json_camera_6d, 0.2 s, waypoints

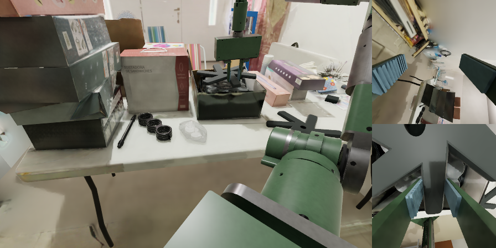R 190 -185 706, 7 80 59, 100 -8 -1, 34. L -499 266 -140, -74 -4 68, -29 -89 -36, 86. Base. Head -52 34. Camera 402, -1 -83 -56
{"right": {"position": [0.190, -0.185, 0.706], "rotation": [-0.043, -0.592, 0.805, 0.997, -0.080, -0.005], "gripper": 0.034}, "left": {"position": [-0.499, 0.266, -0.140], "rotation": [-0.612, 0.463, -0.641, -0.291, -0.886, -0.362], "gripper": 0.086}, "base": [0.000, 0.000, 0.000], "head": [-0.899, 0.602]}

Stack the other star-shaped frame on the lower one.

{"right": {"position": [0.199, -0.183, 0.687], "rotation": [-0.050, -0.591, 0.805, 0.997, -0.081, 0.003], "gripper": 0.000}, "left": {"position": [-0.499, 0.266, -0.140], "rotation": [-0.612, 0.464, -0.641, -0.291, -0.885, -0.363], "gripper": 0.086}, "base": [0.000, 0.000, 0.000], "head": [-0.898, 0.600]}
